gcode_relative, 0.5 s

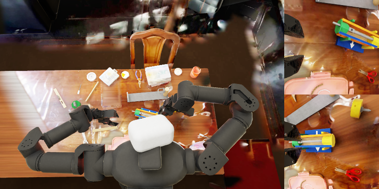R 284 -92 225, 1 27 -96, -96 28 7, 12. L 267 199 105, -1 -51 -86, -100 4 -1, 37. Camera 28 25 1325, 33 0 -94, -2 -100 0

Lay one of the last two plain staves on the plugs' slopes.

T1 G91 G1 X0.0 Y0.0 Z0.0 A0.0 B0.0 C0.0 S11.8
T2 G91 G1 X-37.7 Y103.5 Z-37.9 A-0.6 B-0.1 C7.0 S38.5
